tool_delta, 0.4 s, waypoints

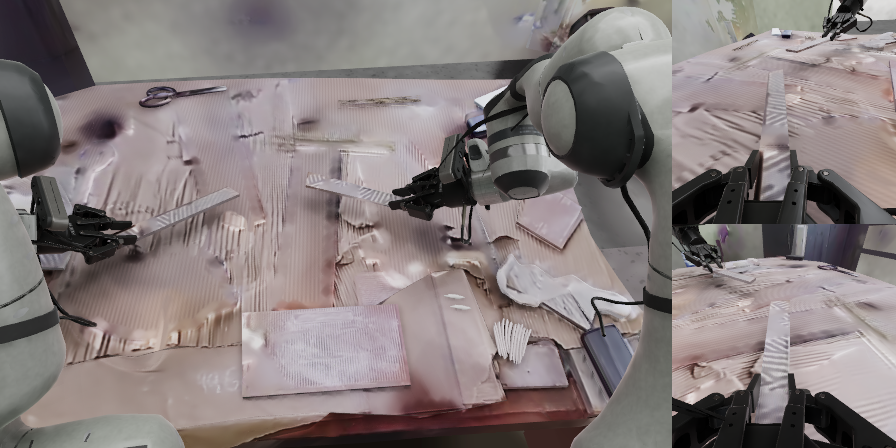R 133 747 727, -84 48 26, 28 -2 96, 33. L -419 738 623, 73 51 45, 48 9 -87, 36. Camera 838, 0 75 66, 100 0 0

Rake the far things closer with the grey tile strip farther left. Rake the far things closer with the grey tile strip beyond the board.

R502502501499499501467 L504494500500500496464
